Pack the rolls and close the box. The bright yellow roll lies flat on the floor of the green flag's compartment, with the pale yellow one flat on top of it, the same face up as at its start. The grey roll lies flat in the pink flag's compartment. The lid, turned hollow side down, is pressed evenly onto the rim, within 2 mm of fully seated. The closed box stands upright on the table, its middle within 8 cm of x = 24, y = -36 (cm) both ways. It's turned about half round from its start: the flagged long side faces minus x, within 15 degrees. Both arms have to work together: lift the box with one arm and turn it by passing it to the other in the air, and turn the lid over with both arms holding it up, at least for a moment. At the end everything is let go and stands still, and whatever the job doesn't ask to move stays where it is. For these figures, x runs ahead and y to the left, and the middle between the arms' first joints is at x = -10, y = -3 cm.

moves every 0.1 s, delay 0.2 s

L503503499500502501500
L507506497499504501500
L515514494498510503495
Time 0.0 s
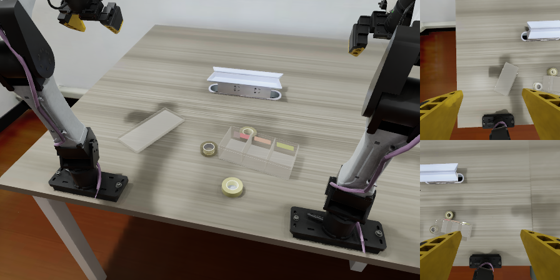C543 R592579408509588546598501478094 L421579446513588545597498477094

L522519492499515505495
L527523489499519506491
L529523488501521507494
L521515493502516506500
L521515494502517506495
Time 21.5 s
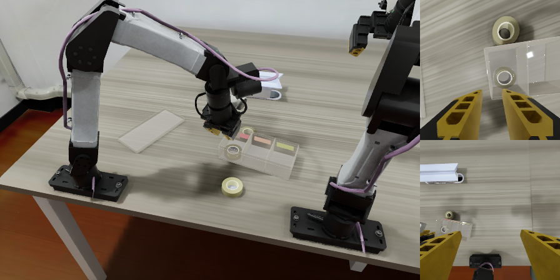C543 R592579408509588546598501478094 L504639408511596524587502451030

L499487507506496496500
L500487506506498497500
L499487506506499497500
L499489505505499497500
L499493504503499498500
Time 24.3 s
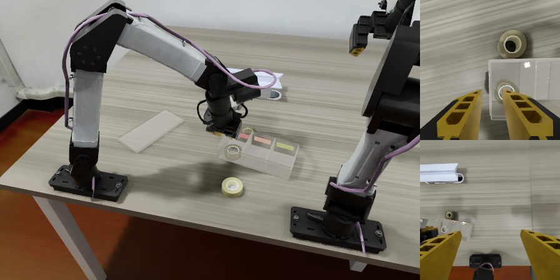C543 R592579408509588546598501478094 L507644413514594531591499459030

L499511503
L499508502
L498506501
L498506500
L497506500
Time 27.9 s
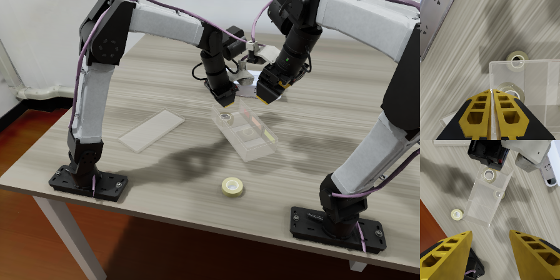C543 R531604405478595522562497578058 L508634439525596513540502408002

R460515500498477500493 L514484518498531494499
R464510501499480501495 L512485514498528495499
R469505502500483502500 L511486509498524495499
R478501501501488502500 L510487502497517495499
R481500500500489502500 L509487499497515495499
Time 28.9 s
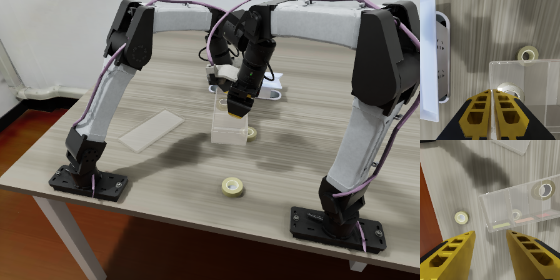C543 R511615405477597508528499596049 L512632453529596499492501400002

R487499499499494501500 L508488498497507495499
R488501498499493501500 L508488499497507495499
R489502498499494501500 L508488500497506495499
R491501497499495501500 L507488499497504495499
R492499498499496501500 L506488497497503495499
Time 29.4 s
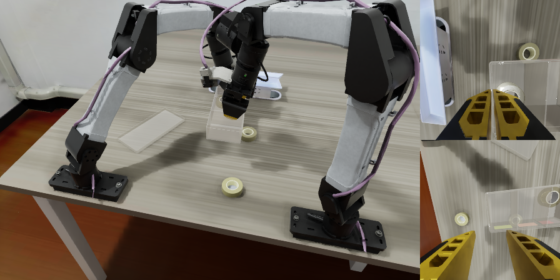C543 R508616405477597506522499597049 L512632455528596496484501401002

R494498498499497501500 L506489495497502495499
R494498498499497501500 L507489495497501495499
R495498498499497501500 L507488495497501495499
R495498498499498501500 L507488496497500495499
R496499498 L507490496498500495499
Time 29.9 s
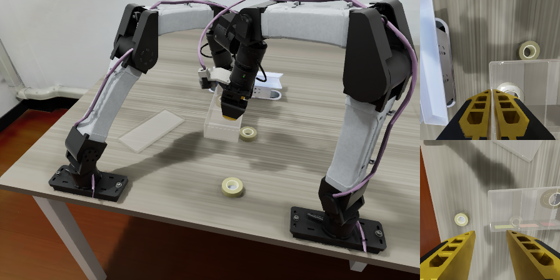C543 R507616405477597506520499598049 L512632455528596495481501402002

R498500497 L505494497498500497499
R499501498 L502497498
L501497499
hold
hold
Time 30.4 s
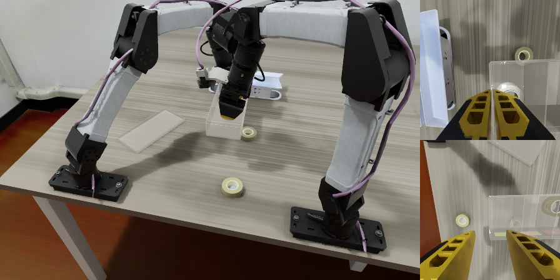C543 R506616405475597505519500598049 L514629454532595493481499402002

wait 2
R499506500
R497511500499501501500
R495518500
R494523500
R494524500
R494521501
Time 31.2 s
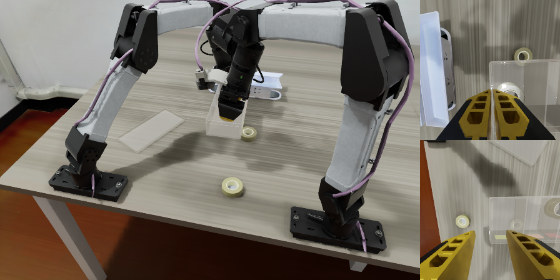C543 R505618404475597504518501598049 L514629454532594493480499402002

R495517502
R497513502500503502500
R498513501
R498514501
R498514501
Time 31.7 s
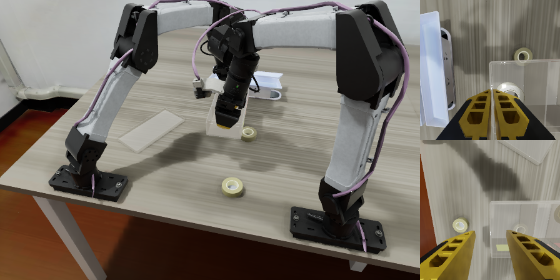C543 R503623404475597504518501598049 L514629454532594493481499402002

R498513501
R499511500
R500509499
R500508499
R501507498
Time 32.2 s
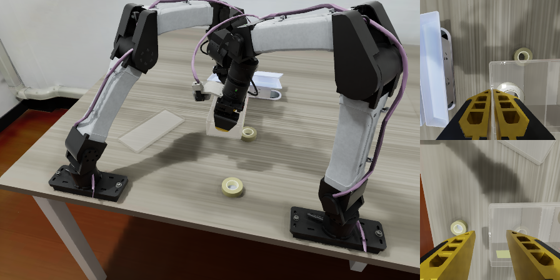C543 R503625405474596504518501598049 L514629454532594493481499402002

R501506498
R500503500
hold
hold
hold
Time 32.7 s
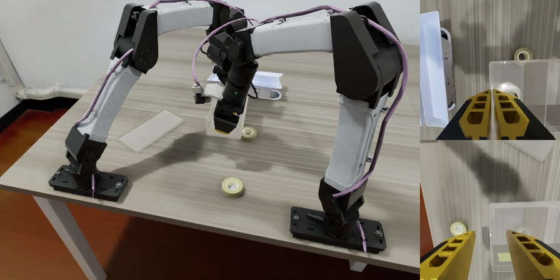C543 R503627405474597504520502598049 L514629454532594493481499402002

hold
hold
R501500500500499499460
R501500499500499499460
R501500500500500499469
R501499500500500500490
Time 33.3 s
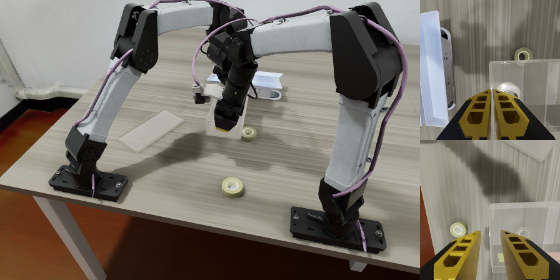C543 R502627405474597504520502598020 L514629454532594493481499402002

hold
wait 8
L501500501500500499529
L501500501500500499529
L500500501500500499519
R498498504503499501498
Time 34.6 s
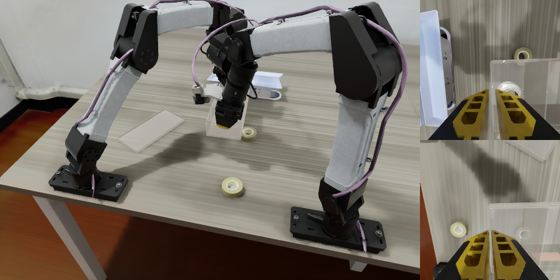C543 R503628404475597502520503598002 L514629454532595493481499402019

R497498505504499501498
R497498505504499501498
R498498505504499501498 L498496499
R499499505503499500498 L496491499
R502499505502501500498 L490480499
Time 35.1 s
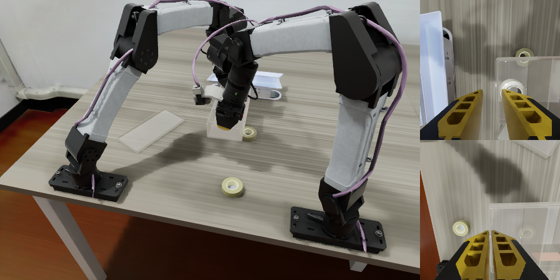C543 R503628403475597502521504598002 L514629455533594493482499402029

R505499505502504500498 L485469499500499501500
R511499507501509500498 L476470494500495503500
R517499508501514500498 L468475489499491504500
R523497511501520500498 L460488482498486507500
R525494513502523501498 L457497481499481508500
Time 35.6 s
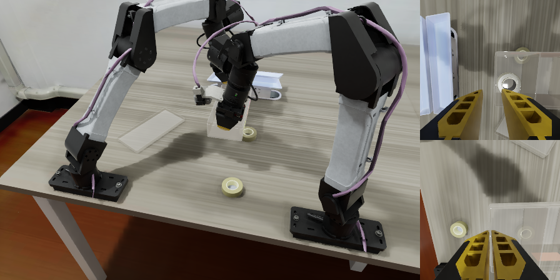C543 R504629405475597503524503597002 L511624455532594493485498401029

R518493511503519501498 L469500488501483506500
R518494511503519501498 L471505491502481505500
R519495511502521501498 L471507493503479505500
R517495510502518501498 L472506493503482505500
R519495511502520500498 L471505494504481506500
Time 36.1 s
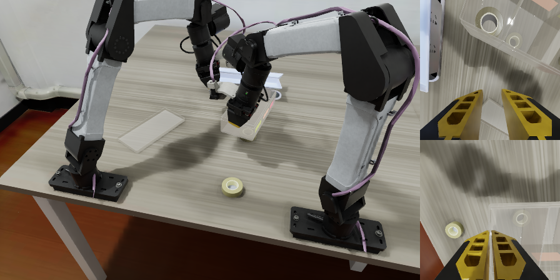C543 R512629409477597509546503589002 L497626447525597493504491400029

R521495512502521500498 L470506494504479506500
R518495510502518500498 L472506493503482506500
R521495511502519500498 L468507492503480506500
R522495512502521500498 L467508492503479506500
R518495510502518500498 L470507492503482506500
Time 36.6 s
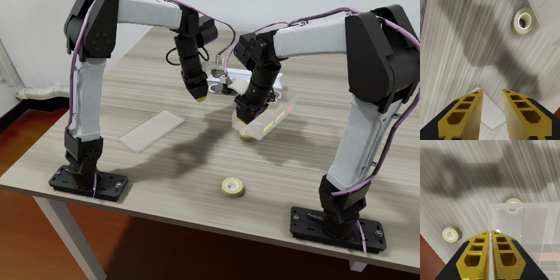C543 R519630412480597514565503576002 L486631442518598495527491404029

R521497514502520499498 L469508492503480507500
R522498517502521499498 L467510491503479507500
R519498516502518499498 L469509491502482507500
R520501522502520499498 L466509490502481507500
R520503527502521499498 L466510490502479507500
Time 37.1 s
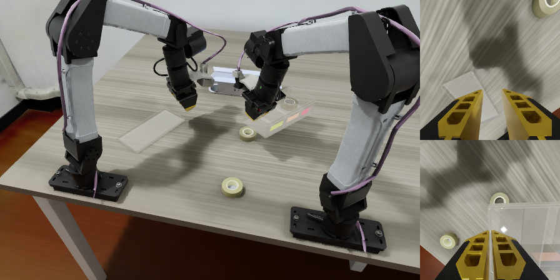C543 R527630417483597518581503559002 L475636436512599497549492413029

R517504525501518499498 L469509490502482507500
R519504532501520498498 L468509490502482508500
R520502538502522498498 L468510490502481508500
R523503545503526498498 L469510490502483508500
R527505546502528498498 L474507492502486507500
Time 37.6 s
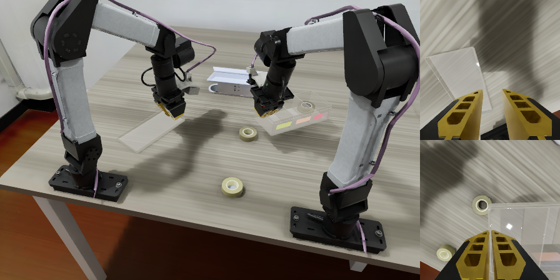C543 R534632425488597520592503538002 L465641431506600497567493426029

R528506544502528497498 L483502497503492505500
R527505543501528497498 L489499500503495504500
R526507540501527497498 L491498501503498503500
R524508536501525497498 L492498500503499503500
R519507523500519497498 L492498500503499503500
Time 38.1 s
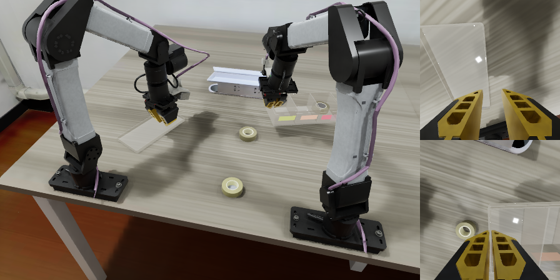C543 R543635441496597524600502507002 L459644429503600496576496436029

R515511516500514497498 L491498499502499504500
R512513512500511497498 L492498499502499503500
R510514512500509497498 L494499499
R509515510500507497498 L496500498
R508512508501505497498 L498500499
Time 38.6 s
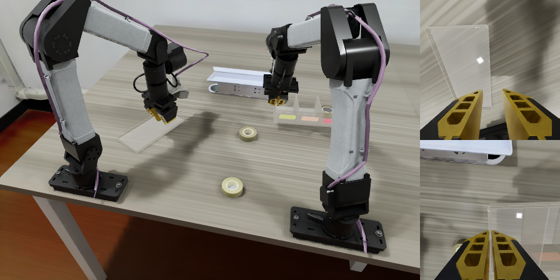C543 R548640449501597524599502488002 L458644430502600500577498436029

R506510507501504497498
R506511504501503497498
R507514501499502496498
R507517499498502496498
R507518498498502496498
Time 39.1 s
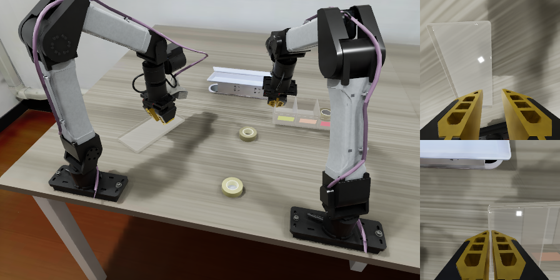C543 R548643451501597526599503484002 L457643429500600500577500437029

R507515497498502496498
R507512497498502496498
R507508498498502496498
R507508498498502496498
R507508498497502496498
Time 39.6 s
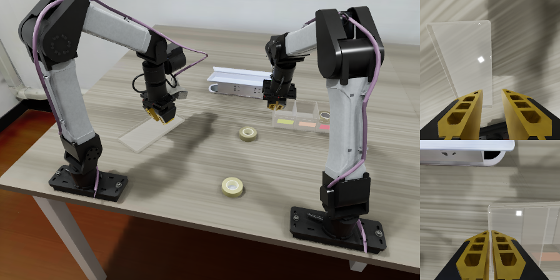C543 R548645451501597526599503484002 L457643429500600500577500437029

R507508497497502496498
R506507498497502497498
R503503498
R502501498
R501501498
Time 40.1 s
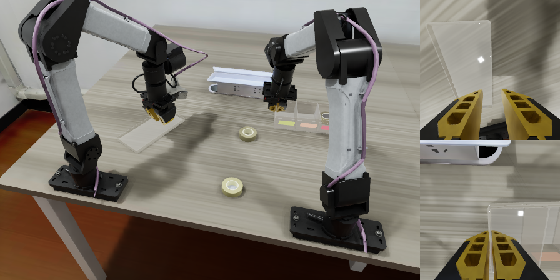C543 R549647451504597525599500483002 L457643429500600500577500437029

R501501498
R501501498
hold
R501501498
hold
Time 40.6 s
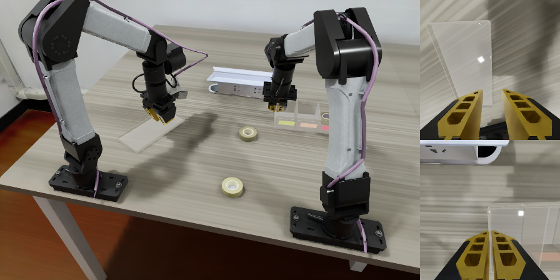C543 R550647451504597524598500482002 L457643429500600500577500437029

hold
R501500499500500500531
R501500500500500500531
R499500500500499500522
R496500502
R495500502
R495499502
R496494502
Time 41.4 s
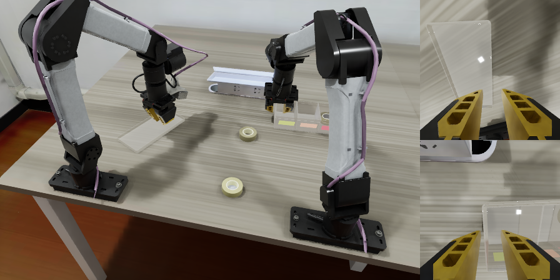C543 R551647451507597523598497481032 L457643429500600500577500437029

R496489502
R494480497501497502500
R491471491500495502500
R485470478499491501500
R479469468499487501500
R478472469500487501500
R478484462498486501500
R480494459497486500500
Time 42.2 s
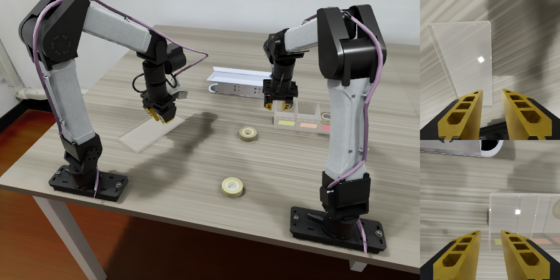C543 R548641446505597522599497488032 L457643429500600500577500437029

R478498453496484500500
R482495467498487500500
R481492469499487501500
R481493467499487501500
R478496458497484501500
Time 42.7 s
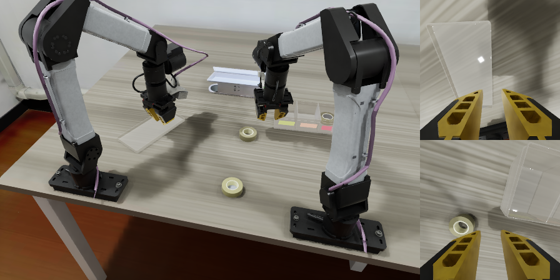C543 R540641432503598517600496506032 L457643429500600500577500437029

R482494468498487501500
R483494468498488501500
R483496464498487501500
R480498455497485500500
R484496465498488501500
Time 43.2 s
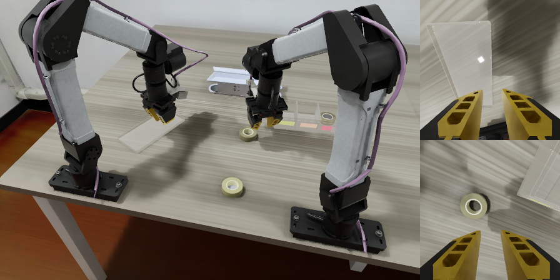C543 R533641421502599514598495521032 L457643429500600500577500437029

R485496466498488501500
R485497464497488501500
R482499456496485500500
R485497465497488500500
R486498465497489500500
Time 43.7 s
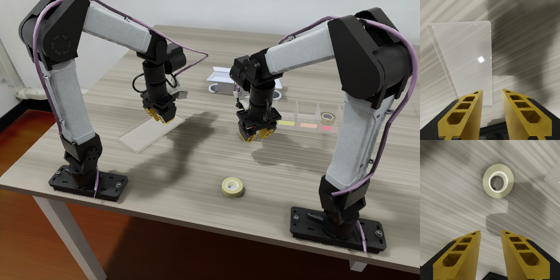C543 R526642407500599512593495537032 L457643429500600500577500437029

R486498463496488500500
R483499455495486500500
R488498464496489500500
R490498464496491500500
R489499462496490500500
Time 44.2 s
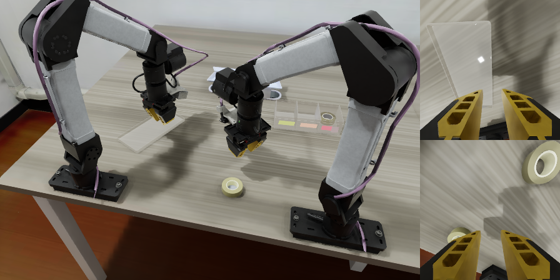C543 R517643394500600508584496555032 L457643429500600500577500437029

R486500457496489500500
R490499464496491500500
R493498470496494500500
R495498473496495500500
R496498474497495500500
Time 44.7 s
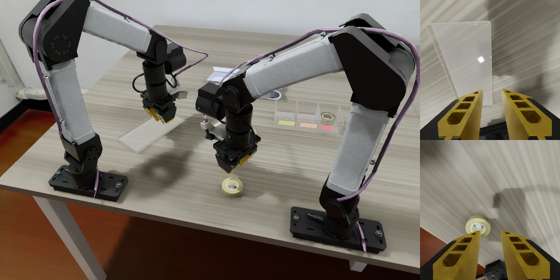C543 R511644382500600504574497568032 L457643429500600500577500437029

R496498475497495500500
R499499479497496499500
R501499482497497499500
R503499486497499499500
R503499487497499499500
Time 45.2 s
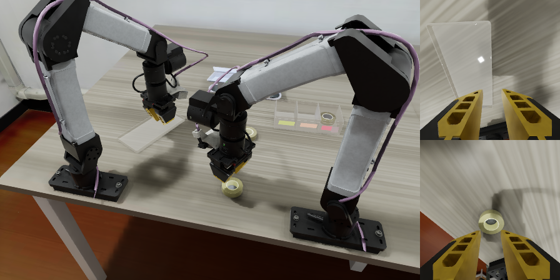C543 R507644375499600503568498573032 L457643429500600500577500437029

R502499486497499499500
R501499484497498499500
R500499484497498499500
R501499487497499499500
R503500490
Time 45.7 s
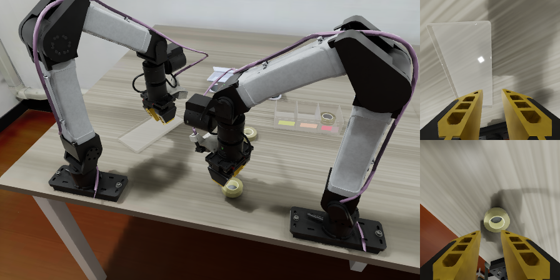C543 R506644372500600502566499576032 L457643429500600500577500437029

R504500493
R504500493
R504499494
R504499494
R504499494
R503499495
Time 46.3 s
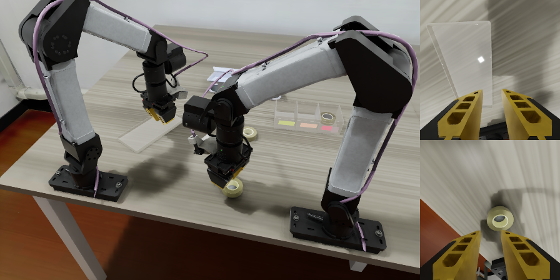C543 R506644371500600501565499576032 L457643429500600500577500437029

R502499497
R502500499
R501500500
hold
hold
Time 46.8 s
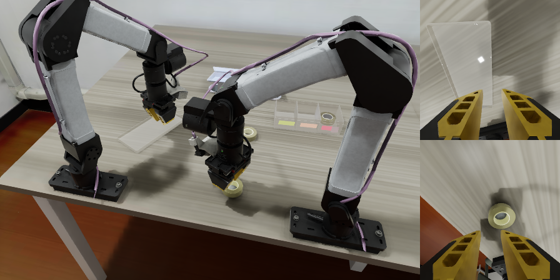C543 R506644369501600499565500576032 L457643429500600500577500437029

hold
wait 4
R498504502
R497509503
R497515503
R496518503
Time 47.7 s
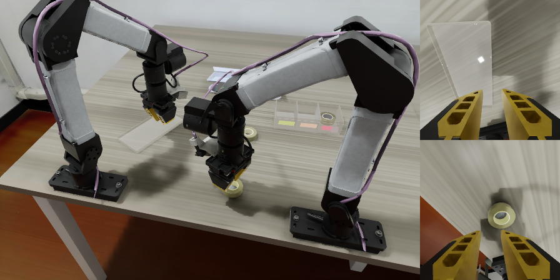C543 R506644369501600499565500576032 L457643429500600500577500437029

R497519503
R496518503
R496516504
R496512503
R497513503
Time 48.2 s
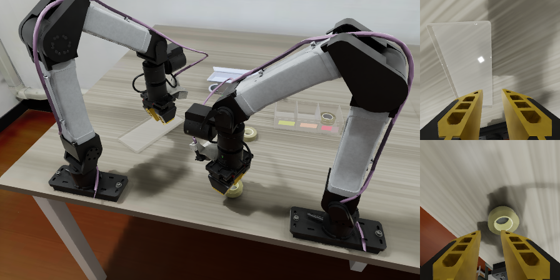C543 R506648370500600500565500576032 L457643429500600500577500437029

R498514502
R499515501
R500512501
R499509502
R499507502
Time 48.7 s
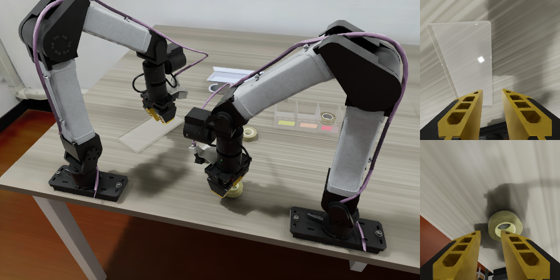C543 R506651370500600500565500576032 L457643429500600500577500437029

R499507501
R500507501
R500507501
R500506501
R500503500
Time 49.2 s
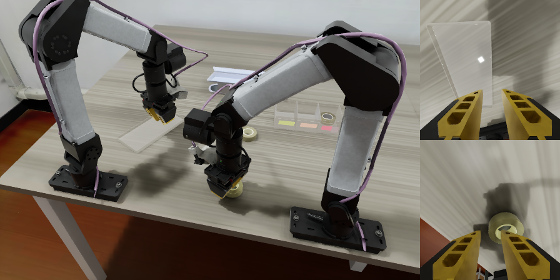C543 R505652370500600500565500576032 L457643429500600500577500437029

hold
hold
hold
hold
R500500500500499500475
R500500500500500500475
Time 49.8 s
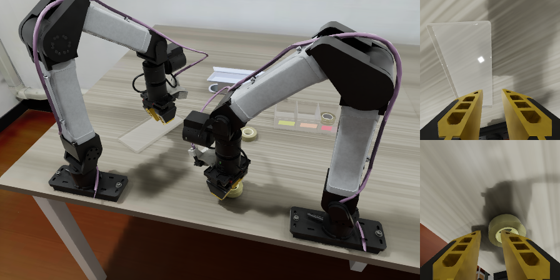C543 R505653370500600500565500576032 L457643429500600500577500437029

R500500500500500500488
R501500500500500500493
R501500500500500500493
R501500500500500500493
R501495500
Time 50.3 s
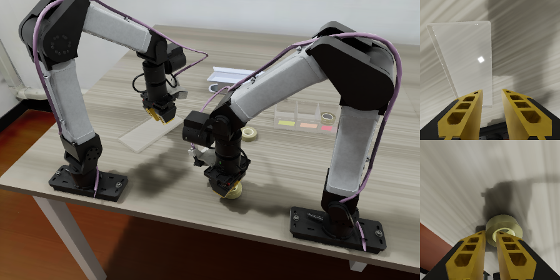C543 R505653370500600500565500576015 L457643429500600500577500437029

R501490501
R506480507500499500490
R510470514500497500490
R514465524501495501490
R515464531501493502490
R518469530501491501490
R521473530501489500490
R522474530501488501490
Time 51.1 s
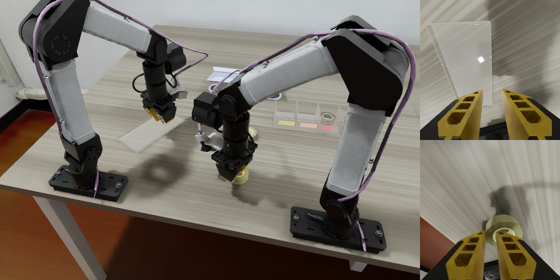C543 R510646378501600499564501577015 L457643429500600500577500437029

R522474533501487501490
R515478525502489501490
R514478524502488501490
R516478526501488501490
R520476532501488501490
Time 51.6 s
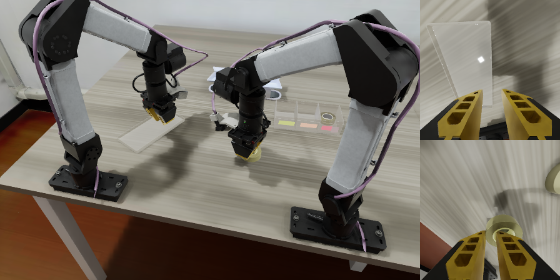C543 R520640391501600499558501582015 L457643429500600500577500437029

R516480527501491501490
R516485524500490500490
R518488524499489499490
R521487531499488499490
R516488525500491500490
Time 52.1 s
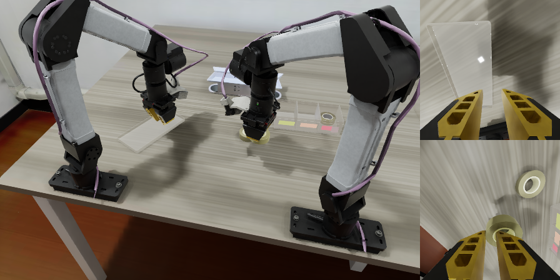C543 R527634402500600500550500587015 L457643429500600500577500437029

R516491525500489500490
R518493526499488499490
R521494533499488500490
R516494526500491500490
R516495525500490500490
